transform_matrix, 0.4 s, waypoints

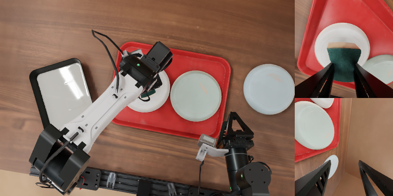R 276 -204 168, 89 16 -42, 42 7 91, 66. L 350 60 68, 4 -2 -100, 53 -84 4, 40. Camera 260 31 842, 6 1 -100, 18 -98 0
right matrix: -0.176 0.419 0.891 0.276 0.984 0.069 0.162 -0.204 0.006 0.905 -0.424 0.168; gripper: 0.066
left matrix: 0.844 0.534 0.036 0.350 0.535 -0.844 -0.022 0.060 0.019 0.038 -0.999 0.068; gripper: 0.040

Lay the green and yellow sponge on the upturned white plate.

right matrix: -0.174 0.431 0.886 0.276 0.985 0.074 0.158 -0.205 0.003 0.900 -0.437 0.167
left matrix: 0.850 0.527 0.001 0.346 0.527 -0.850 -0.003 0.059 -0.001 0.003 -1.000 0.054; gripper: 0.035
